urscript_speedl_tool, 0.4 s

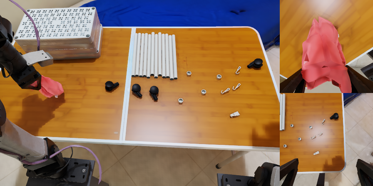R 388 381 310, 5 86 50, 100 -1 -9, 90. L -395 550 369, -1 100 1, 69 2 -72, 56. Camera 704, -4 87 50, 100 5 0

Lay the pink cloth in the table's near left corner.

speedl(in_tool([0.000, 0.000, 0.000, 0.00, 0.00, 0.00]), a=5) # right
rq_move(0) # right
speedl(in_tool([-0.107, -0.100, 0.016, 0.00, 0.00, -0.54]), a=5) # left
rq_move(212) # left
